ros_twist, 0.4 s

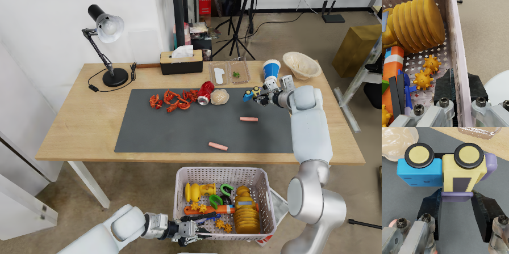R 771 -265 96, 70 32 -64, 46 -89 5, 31. L 214 -29 -18, 4 -82 -57, -99 3 -10, 4. Camera -3 -14 863, 62 5 -78, 2 -100 -5

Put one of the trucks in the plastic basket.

right_twist: {linear: {x: -0.033, y: 0.011, z: 0.002}, angular: {x: 0.00, y: 0.00, z: 0.04}}
right_gripper: {position: 0.000}
left_twist: {linear: {x: 0.000, y: 0.000, z: 0.000}, angular: {x: 0.00, y: 0.00, z: 0.00}}
left_gripper: {position: 0.000}
